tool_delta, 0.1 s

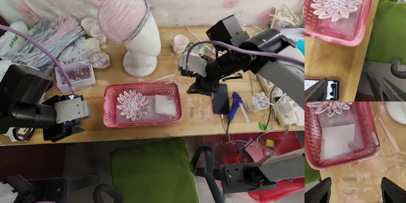R 148 506 258, -43 90 6, 17 1 99, 57. L -202 501 127, 42 89 15, 29 2 -96, 58. Camera 723, 3 94 35, 100 -4 0

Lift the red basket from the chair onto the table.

R504499497500503500501 L499500505498500499501
